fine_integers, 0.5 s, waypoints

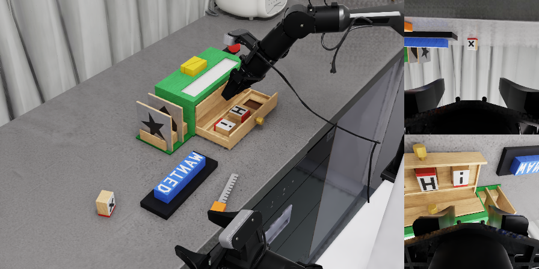R 380 -61 134, 46 34 -82, -17 94 30, 53. L 184 303 105, 99 2 -14, -2 100 -3, 89. Camera -188 752 806, 49 -60 -63, -78 -63 0
38002,-6145,13395,-1249,25943,4602,5316,18356,30336,10505,-405,17072,-92,8860

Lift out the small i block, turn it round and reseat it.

38038,-5149,8063,-695,28452,631,5338,18358,30323,10519,-413,17065,-110,8860
